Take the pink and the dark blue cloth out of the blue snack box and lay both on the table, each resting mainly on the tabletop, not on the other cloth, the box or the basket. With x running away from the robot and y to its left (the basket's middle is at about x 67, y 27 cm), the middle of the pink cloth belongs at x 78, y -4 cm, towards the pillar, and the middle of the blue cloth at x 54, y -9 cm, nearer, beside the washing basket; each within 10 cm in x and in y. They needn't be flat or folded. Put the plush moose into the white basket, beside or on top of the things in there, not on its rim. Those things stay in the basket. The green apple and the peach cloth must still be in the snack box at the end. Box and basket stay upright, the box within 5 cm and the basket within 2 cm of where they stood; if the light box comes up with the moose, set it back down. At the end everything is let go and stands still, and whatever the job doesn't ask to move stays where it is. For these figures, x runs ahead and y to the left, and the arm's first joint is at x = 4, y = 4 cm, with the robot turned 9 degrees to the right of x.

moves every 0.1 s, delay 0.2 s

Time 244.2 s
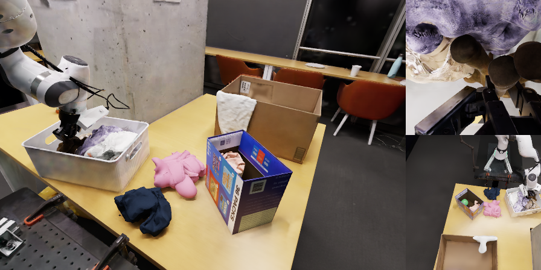C531 R375627427465593507481500402024e406491332

hold
R500499501500500500521
R499499501500500500521
R499499501500500500521
R499498501500500500514
R499498502
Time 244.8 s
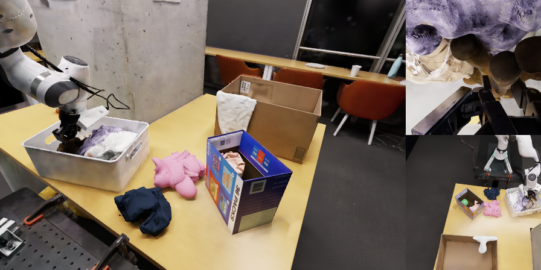C531 R375627427465593507481500402036e406491332

R499498502
R499498502
R499499501
hold
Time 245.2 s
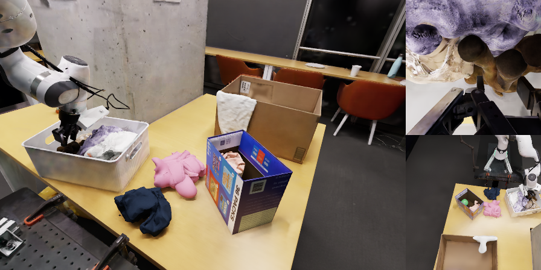C531 R375626427465593507481500402046e406491332

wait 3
R504481499
R510463498
R514445497
R515434496
